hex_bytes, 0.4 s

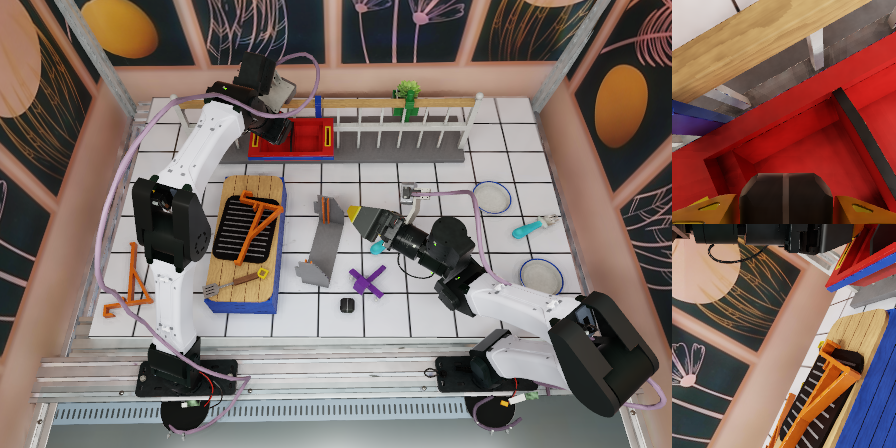R 47 732 428, -82 2 58, 34 83 45, 93. L -147 768 679, 12 84 52, 88 15 -45, 31. Camera 945, 0 88 48, 100 0 0

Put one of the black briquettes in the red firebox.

8008008008008008000017DA8038467FE8077FDCE0
